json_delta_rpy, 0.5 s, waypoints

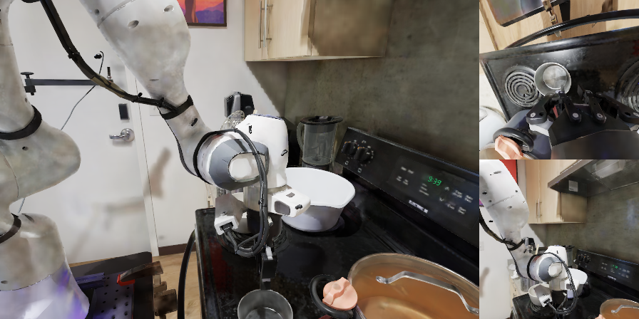R 433 -106 60, -5 -14 -99, 27 95 -15, 39. Camera 230 -491 492, 33 88 -34, 93 -36 0

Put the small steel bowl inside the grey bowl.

{"arm": {"position": {"x": -5.9, "y": -5.3, "z": -43.7}, "rotation": {"roll": 1.6, "pitch": -1.3, "yaw": 0.3}, "grip": 0.41}}
